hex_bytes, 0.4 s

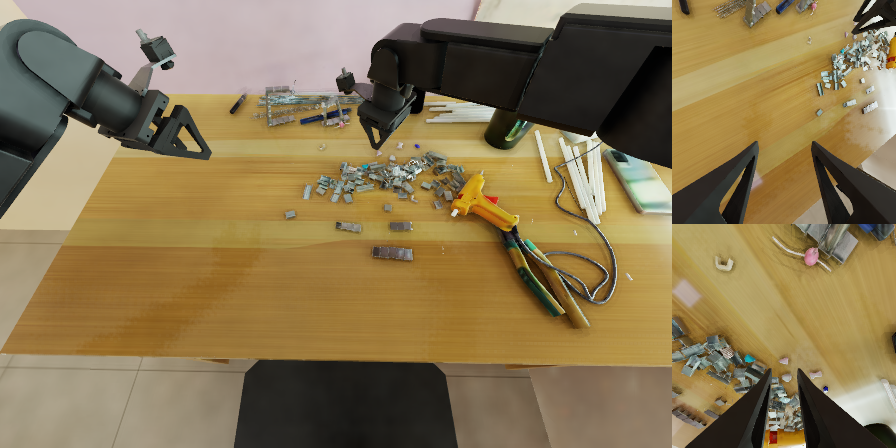R 89 392 427, -1 100 0, 59 0 81, 29. L -221 298 303, 41 89 20, 85 -29 -44, 60. Base. Camera 431, 0 86 50, 100 0 0

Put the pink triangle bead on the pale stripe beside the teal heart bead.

7A67D38F58307D780AB3D80080080080080080067B800800800
